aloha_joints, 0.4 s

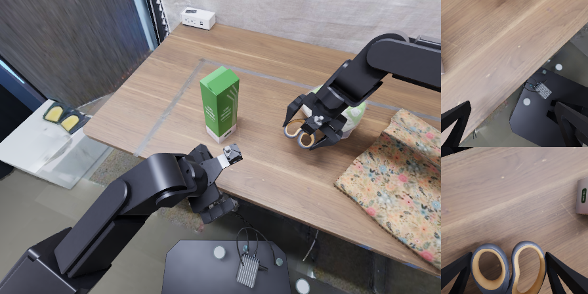R joints -67 43 82 -94 -1 74 -1, 491 -173 92, -13 34 -93, 70 70 16, 85. L joints 3 -21 -35 124 29 -20 -78, 365 25 85, 25 -53 -81, -91 -41 0, 99. Torso joints 20. Base. Camera 215 26 510, 50 0 -87, 0 -100 0
[0.051, -0.369, -0.607, 2.164, 0.507, -0.344, -1.364, 0.99, -1.167, 0.756, 1.423, -1.636, -0.013, 1.289, -0.023, 0.85, 0.020, 0.000, 0.000, 0.000]

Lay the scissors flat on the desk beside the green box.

[0.087, -0.390, -0.672, 2.161, 0.505, -0.279, -1.337, 0.99, -1.235, 0.593, 1.733, -1.737, 0.365, 1.251, -0.356, 0.44, 0.020, 0.000, 0.000, -0.001]
